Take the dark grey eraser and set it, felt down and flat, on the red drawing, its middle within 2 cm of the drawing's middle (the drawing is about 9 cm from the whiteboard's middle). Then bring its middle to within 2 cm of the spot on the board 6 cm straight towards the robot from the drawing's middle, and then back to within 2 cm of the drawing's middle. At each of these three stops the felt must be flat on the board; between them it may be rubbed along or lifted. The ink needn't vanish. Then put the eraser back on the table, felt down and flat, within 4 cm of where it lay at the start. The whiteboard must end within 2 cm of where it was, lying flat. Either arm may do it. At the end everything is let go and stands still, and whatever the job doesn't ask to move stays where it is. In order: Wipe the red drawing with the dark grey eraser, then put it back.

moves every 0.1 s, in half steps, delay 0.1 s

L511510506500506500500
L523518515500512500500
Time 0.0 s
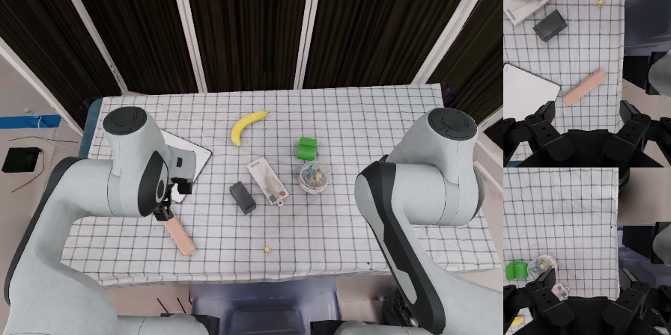C564 R574690320501600501497501400085e567609201 L447696323500600496498496400085e443607208

L547540531502528499500
L569560544500542500500
L594588558499552498500
L610608567497556499500
L618622572497558497500
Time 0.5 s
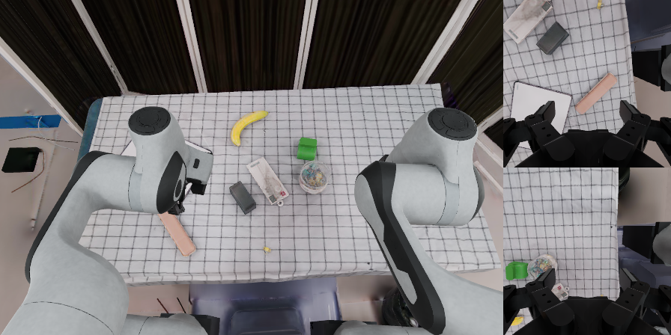C564 R574690320501600501497501400085e567609201 L458703330499600500475499403085e442604218

L619628574495558498500
L616630577495558498500
L613632580495556498500
L602634574495556498500
L592636569497558497500
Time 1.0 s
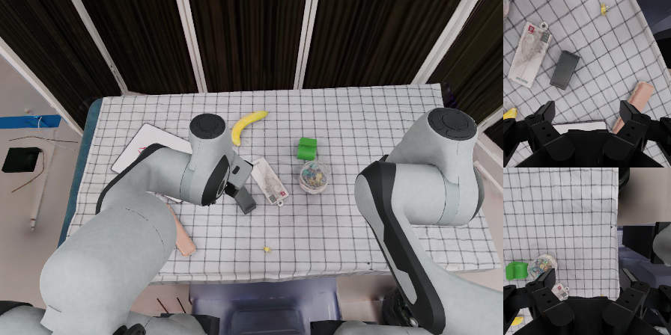C564 R574690320501600501497501400085e567609201 L478725342499600501442500418085e447601245

L568628553497558499500
L548620541497558499500
L526594528498548501500
L514572520500538500500
L508544514500524500500
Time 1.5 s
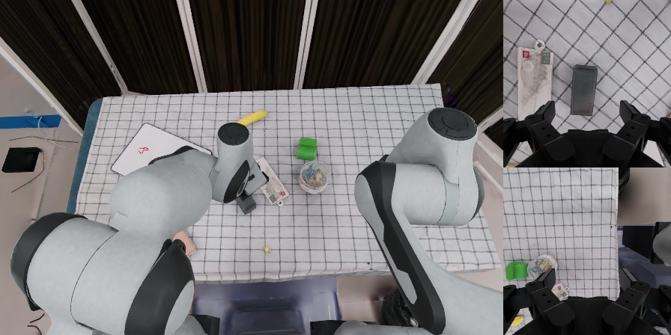C564 R574690320501600501497501400085e567609201 L487745348500600500420500440085e453605266

L504524511500514500500
L503510507501508502500
L503506507503506501500
L502506506
L501506504
